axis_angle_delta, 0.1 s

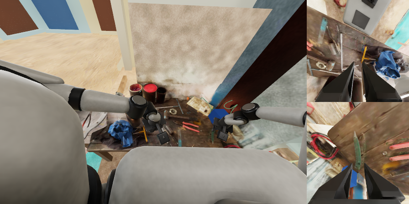R 353 -374 40, 0 0 -100, 50 86 0, 31. L 299 49 145, 1 0 -100, -43 90 0, 20. Base. Camera 65 62 614, 69 -1 -73, 1 -100 3

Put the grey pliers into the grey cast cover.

right position: 0.0 0.0 0.0; rotation: 0.26 0.96 -0.05 0.1; gripper: 3.2
left position: 0.4 -2.7 -0.2; rotation: 0.13 -0.68 0.72 1.1; gripper: 2.1
base: 0.0 0.0 0.0
